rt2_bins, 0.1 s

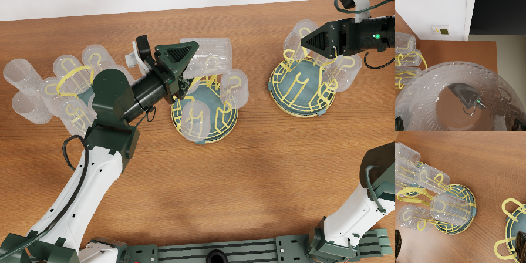R 418 -237 310, 39 67 -63, 44 -74 -50, 92. L 373 29 336, 59 -81 1, 0 0 100, 77. Camera 15 32 903, 34 0 -94, -6 -100 -2

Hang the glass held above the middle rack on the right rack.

0 123 133 130 140 133 123 0 128 128 128 128 128 128 156
